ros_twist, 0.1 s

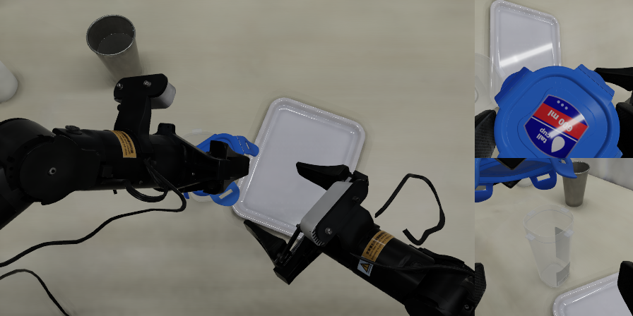R 196 -59 230, 56 71 -43, 77 -64 -7, 99. L 229 32 277, 27 -61 -75, -28 -79 54, 87. Camera 46 -7 782, 35 1 -94, 3 -100 0

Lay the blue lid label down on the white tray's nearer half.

right_twist: {linear: {x: -0.069, y: -0.015, z: 0.057}, angular: {x: 0.72, y: -0.11, z: 0.04}}
right_gripper: {position: 0.099}
left_twist: {linear: {x: -0.069, y: -0.021, z: 0.082}, angular: {x: -0.53, y: 0.40, z: 0.28}}
left_gripper: {position: 0.076}
